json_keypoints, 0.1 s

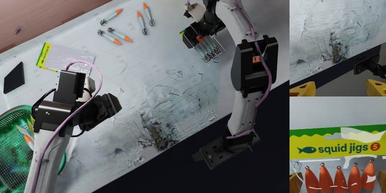R 378 -403 84, 3 13 -99, 11 -99 -13, 90. L 259 11 228, -6 -50 -87, -5 -87 50, 58. Camera 58 3 1059, 22 -12 -97, -49 -87 0
{"right": {"points": [375.0, -418.5, 202.9, 372.2, -348.8, 91.0, 384.2, -456.8, 77.0]}, "left": {"points": [266.9, 70.6, 332.2, 257.5, -22.7, 247.8, 261.1, 44.9, 208.8]}}

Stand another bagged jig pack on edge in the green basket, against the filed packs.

{"right": {"points": [361.5, -396.8, 210.2, 360.3, -319.4, 107.1, 364.3, -410.0, 82.0]}, "left": {"points": [268.7, 47.1, 335.6, 259.2, -53.7, 260.3, 263.5, 9.7, 215.2]}}
